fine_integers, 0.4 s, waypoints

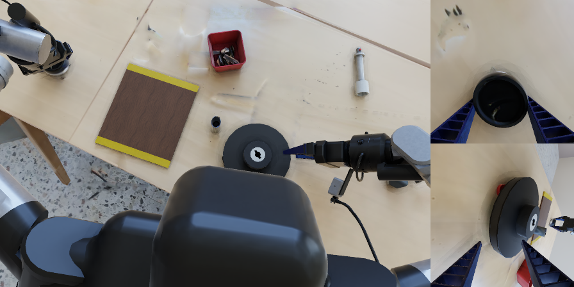R 295 -180 43, -9 76 -64, -8 64 76, 66. L 469 515 22, 27 20 -94, 60 -80 0, 72. Camera 92 -1 983, 21 3 -98, 14 -99 0
29479,-17965,4308,1687,-28033,-13043,6555,46863,51546,2202,-28352,-9541,-4964,7199

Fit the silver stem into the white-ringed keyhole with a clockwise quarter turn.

29647,-18812,8699,1422,-28009,-13019,6404,46394,51299,5906,-28338,-9516,-4914,3089
